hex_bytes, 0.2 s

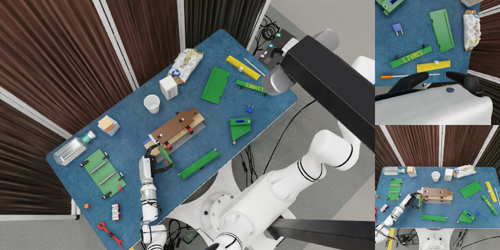R 365 924 612, -49 86 16, -67 -49 56, 29, tips -10 74 129, -9 126 135, -15 88 81, -33 87 76, -52 92 73. L -101 1080 243, 78 18 60, -61 -1 79, 94, tips -8 45 138, -9 154 146, 6 89 89, 23 90 84, 42 97 82. Camera 1201, 0 94 33, 100 0 0

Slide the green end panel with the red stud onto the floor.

800800800800800800AF48008008008008008008008008008008008008008008008078067E180080080087C800800800800800800800800800800800800800800800
